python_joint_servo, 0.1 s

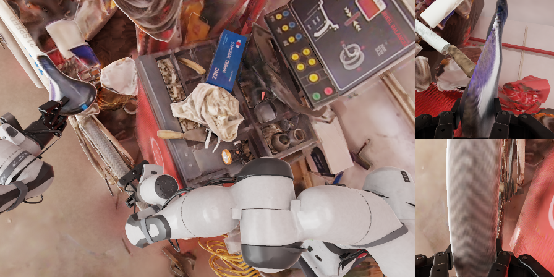R joints 61 71 -3 -97 62 183 -19, 402 69 -229, 21 16 -96, 28 -95 -9, 52. L joints 18 69 -26 -88 -106 133 63, 742 175 -28, 60 -78 -19, 27 -3 96, 45. Camera 209 153 929, 23 -35 -91, -45 -86 22
right.servo_j([1.068, 1.240, -0.061, -1.687, 1.086, 3.196, -0.324])
right.gripper.move(0.052)
left.servo_j([0.323, 1.206, -0.458, -1.538, -1.847, 2.313, 1.097])
left.gripper.move(0.045)

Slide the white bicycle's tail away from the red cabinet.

right.servo_j([1.136, 1.207, -0.126, -1.688, 1.091, 3.175, -0.255])
right.gripper.move(0.011)
left.servo_j([0.327, 1.184, -0.464, -1.518, -1.830, 2.301, 1.063])
left.gripper.move(0.004)
